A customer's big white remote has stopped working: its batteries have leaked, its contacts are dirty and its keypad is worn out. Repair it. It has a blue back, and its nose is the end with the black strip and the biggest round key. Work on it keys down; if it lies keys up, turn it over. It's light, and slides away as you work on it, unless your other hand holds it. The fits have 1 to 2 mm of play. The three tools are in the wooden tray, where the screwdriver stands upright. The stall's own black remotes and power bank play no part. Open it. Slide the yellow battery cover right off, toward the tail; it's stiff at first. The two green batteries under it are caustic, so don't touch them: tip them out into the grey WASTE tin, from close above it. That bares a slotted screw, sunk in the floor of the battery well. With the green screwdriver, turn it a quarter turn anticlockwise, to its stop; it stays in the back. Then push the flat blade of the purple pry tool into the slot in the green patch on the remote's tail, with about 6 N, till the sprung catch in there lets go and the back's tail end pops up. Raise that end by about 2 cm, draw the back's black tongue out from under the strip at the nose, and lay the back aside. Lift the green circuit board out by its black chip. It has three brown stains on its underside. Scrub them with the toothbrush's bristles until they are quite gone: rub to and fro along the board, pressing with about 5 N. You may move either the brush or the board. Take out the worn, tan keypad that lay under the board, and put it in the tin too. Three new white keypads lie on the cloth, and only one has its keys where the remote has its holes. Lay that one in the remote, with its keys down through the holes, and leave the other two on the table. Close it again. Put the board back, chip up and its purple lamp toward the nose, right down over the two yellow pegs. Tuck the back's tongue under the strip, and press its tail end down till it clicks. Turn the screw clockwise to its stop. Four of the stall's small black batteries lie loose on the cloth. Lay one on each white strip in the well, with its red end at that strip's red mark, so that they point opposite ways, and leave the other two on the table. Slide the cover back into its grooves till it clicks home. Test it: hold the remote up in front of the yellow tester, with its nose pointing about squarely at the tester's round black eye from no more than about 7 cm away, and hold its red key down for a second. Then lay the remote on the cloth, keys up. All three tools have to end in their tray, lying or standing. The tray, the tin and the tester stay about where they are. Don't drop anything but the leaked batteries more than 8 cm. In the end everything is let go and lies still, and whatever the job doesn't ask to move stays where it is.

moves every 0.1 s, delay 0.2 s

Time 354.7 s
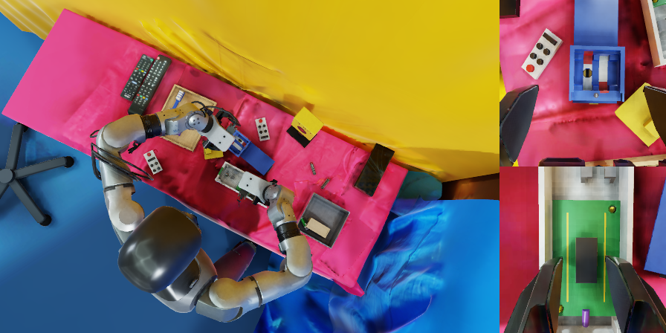C582 R502779271458588520547503588031e528717221 L486764307552584487438527426082e423706294

hold
R502482500
R504464499
R507469497501500502540
R505485495502501504540
R506497495502501505537
R507498496503501505518
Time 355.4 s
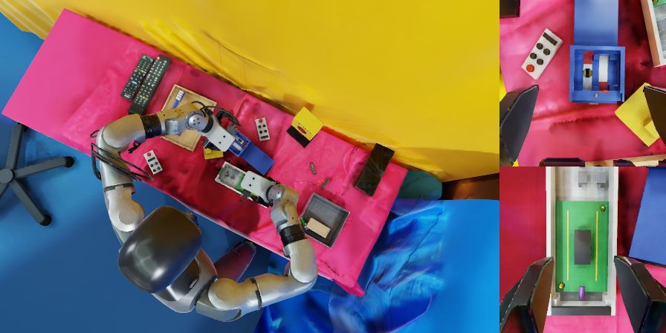C582 R505771269458588520547503588063e529713218 L486764307552584487438527426082e423706294

R507498498503500504507
R507498498503501504500
R506499499502500503500
R506499498502501503500
R506499498
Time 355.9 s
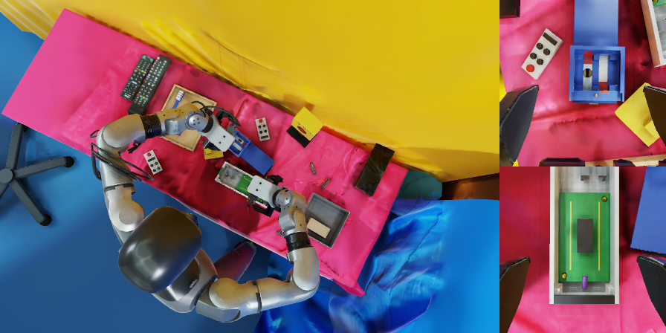C582 R507771268453585523547502588081e530713215 L486764307552584487438527426082e423706294

R506499498501501502500
R505499499501501502500
R505499499502501502500
R506499498502501502500
R506499498502501502500
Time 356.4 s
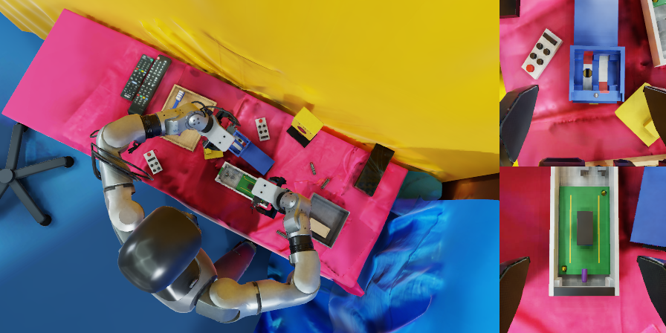C582 R509771267451584524547502588081e531713213 L486764307552584487438527426082e423706294

R505499499501501502500
R505499499501501502500
R505499499501501503500
R505499498501501503500
R506499498501502503500
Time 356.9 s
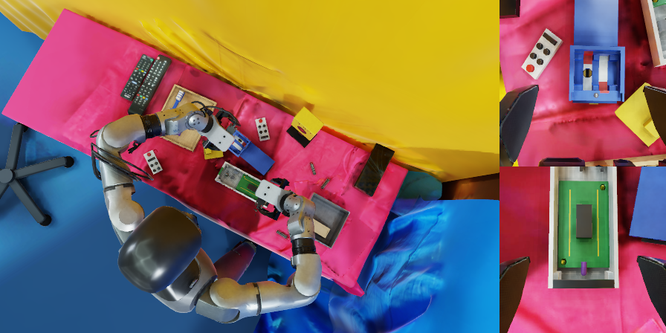C582 R511771266449582526547502588081e531714212 L486764307552584487438527426082e423706294

R505498498502501502500
R504498499
R503498500
R502499500
hold
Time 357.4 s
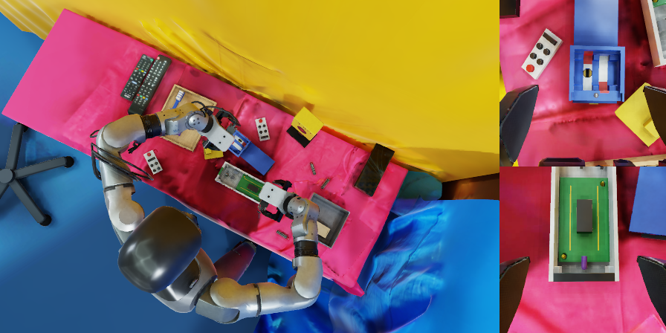C582 R512771265447581527547501588081e531714210 L486764307552584487438527426082e423706294

hold
hold
hold
hold
hold
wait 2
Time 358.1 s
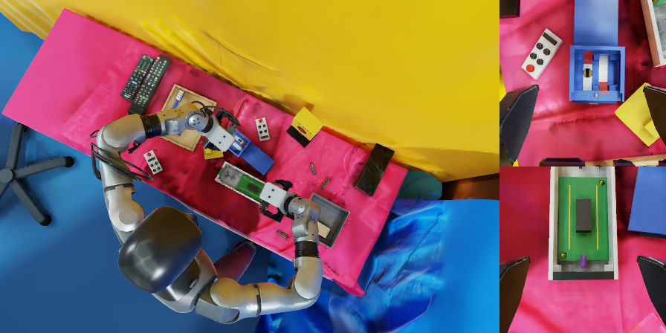C582 R513771265447580528548501588081e531714210 L486764307552584487438527426082e423706294

R498506501 L502504500
R497512502 L503508499
R496516503499500500500 L504511499501499500500
R496517503 L503512499
R496516502 L503512500
R497512501 L501510500
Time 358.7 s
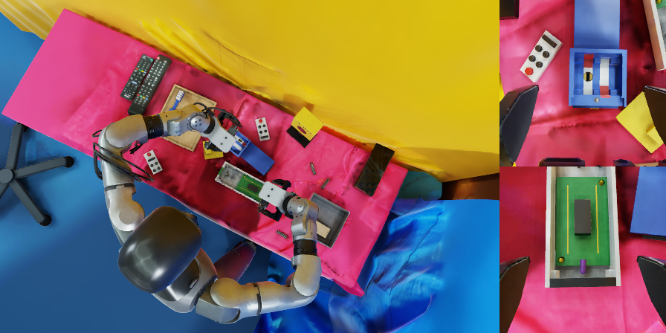C582 R512774266446580528549502587081e530716211 L487766306552584487439527426082e424707294

R497511500 L502510501501500500500
R497510499 L502511500
R497510499 L503512499
R498509500 L502511500501500500500
R498509500 L502510500
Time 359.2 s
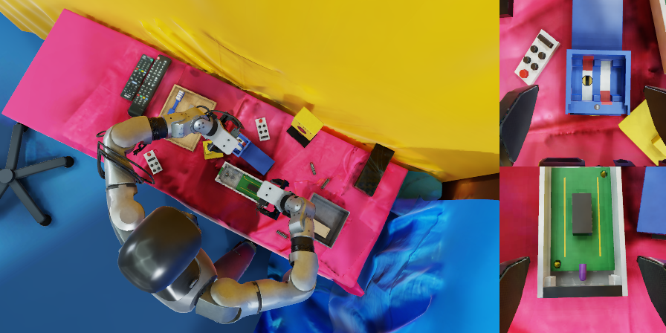C582 R511778267447580528549502587081e529719213 L489770306553584488439528426082e426709295

R497509500 L501509500
R497508499 L501508499
R497506499 L500506499501499500500
R498504499 L500506499
R498504499 L499507499
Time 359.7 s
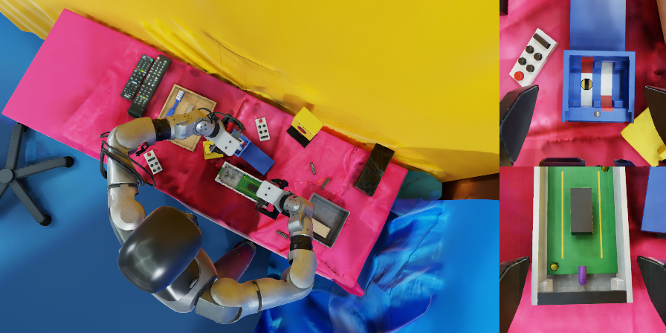C582 R511781267447580528549502587081e528720214 L490773306553584489439529426082e427711295

R498504499 L499507499
R497504499 L500507499
R497504499 L500507500
R497504498 L500507499
R497503499 L500507500
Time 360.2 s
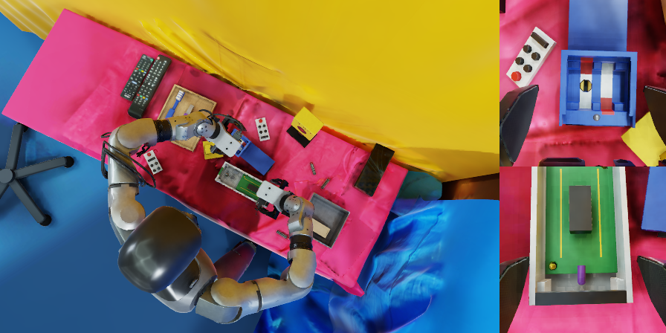C582 R511781267447580528549502587081e528721214 L490775306553584490440529426082e428712294

R498503499 L500507499
R498503499 L500507500
R498503499 L499506499
R497503499 L499506499
R497503499 L499506499
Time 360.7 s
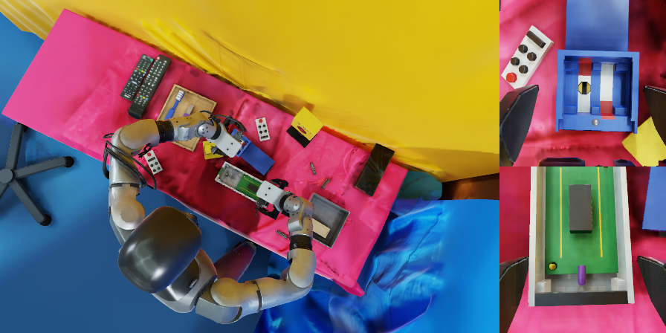C582 R511782267447580528549502587081e528721214 L491777306553584490440530426082e429714294

R498502499 L500505499
R499502499 L499504500
R499502499 L499503500
R499502499 L499503499
R498502499 L499503499
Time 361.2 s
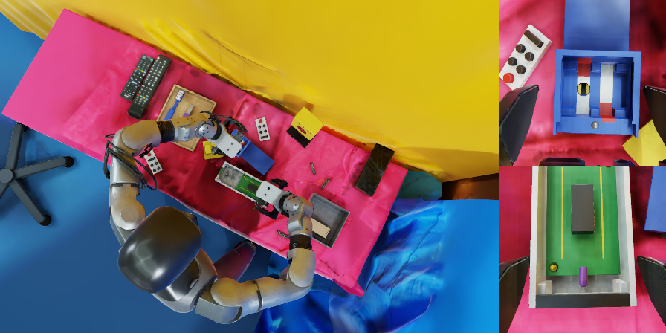C582 R511782267447580528549502587081e528721214 L491778306553584490440530426082e429714294

R498502499 L499503499
L499503499
L498502498
L498502498
L498502498
L498502500
L498503500
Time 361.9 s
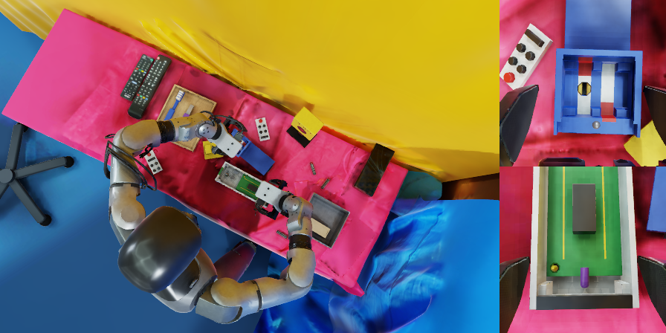C582 R510783267447580527548502588081e528721214 L491778306553584490440530426082e429714294

L498502500
L498502499
L498502498
L498502499
L498502500
L498502500
L498502500
L498502500
L498502499
L498502499
L499502499
L498502500
L498502500
L498502500
L499502500
L499502500
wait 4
R500500500500500501460 L500501499500501500460
R500499500500500501460 L500500499500501500460
R501499500500500500460 L500500500500500500460
R501499501500501500460 L500500500500500500460
R501499501500501500460 L500500500500500500460
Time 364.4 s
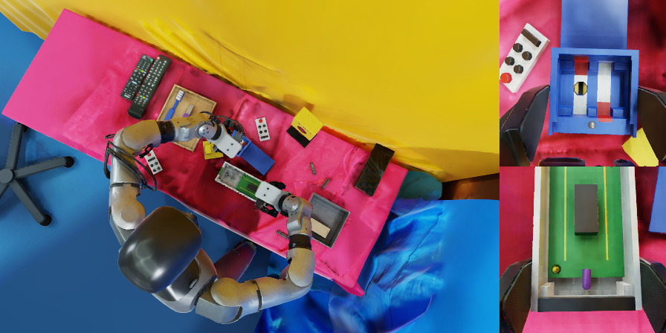C582 R510783267447580527548502588066e528721214 L491779306553584490439530426064e429715294

R501499500500500500460 L500500500500500500460
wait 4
L500486500
L500472500
L500461499
L502459497
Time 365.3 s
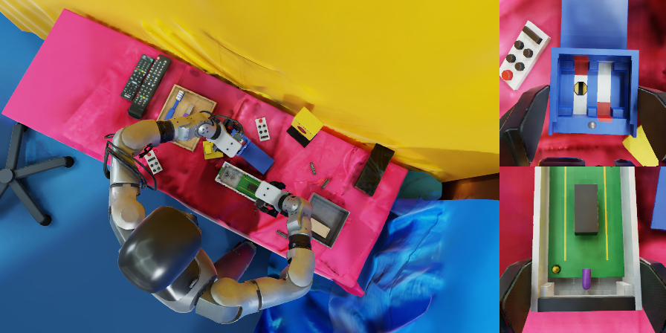C582 R510783267447580527548502588066e528721214 L490777307552585491439530426064e429714294

L503472497
L503486497
L503495498
L503495499
L503495500
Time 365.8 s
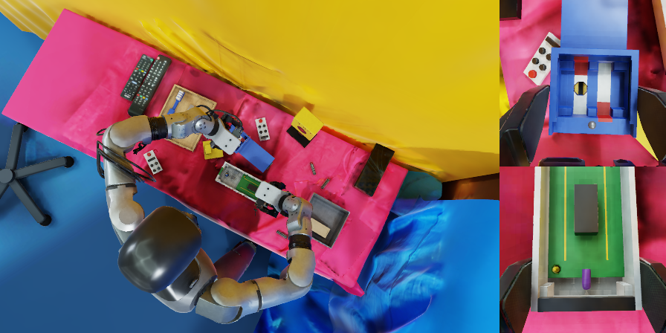C582 R510783267447580527548503588066e528721214 L490767306552585491439529426064e426707295

L503494500
L503494500
L503495500
L503494501
L503494501
L503494501
L503494501
L503494501
L503496501
L502496500
L502496501
L502496500
L502496501
L502496501
L502496501
L502496500
L502496500
L502497500
L502497501
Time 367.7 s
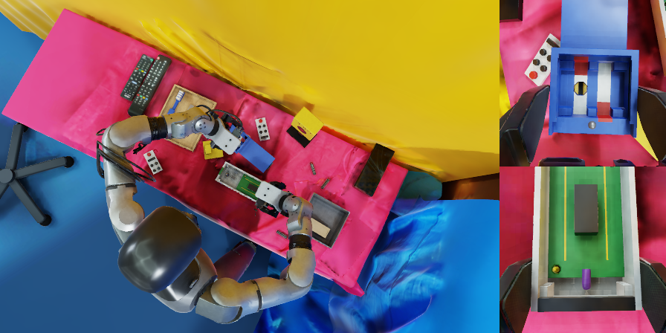C582 R510783267447580527548503588066e528721214 L490766306552585490439529426064e426706295

L502497501
L498487483496496504490
L494477466492492509490
L492483463491492510490
L491498470492494509490
L492505480495495506490
L496503482496496505490
